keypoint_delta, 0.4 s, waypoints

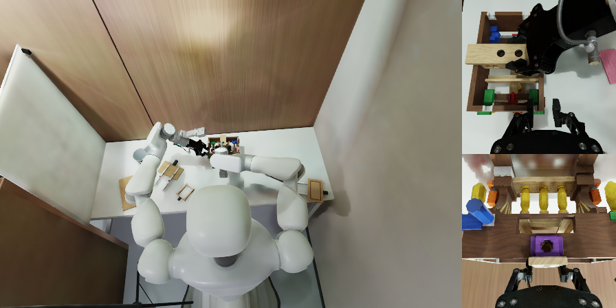R -72 1137 747, -2 70 71, -100 0 -3, 34. L -160 1120 706, 71 71 2, 3 0 -100, 25. Camera 1298, -2 85 52, 100 3 0

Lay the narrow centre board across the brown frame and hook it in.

R500500503466500500534500502 L500500500500500504500500495
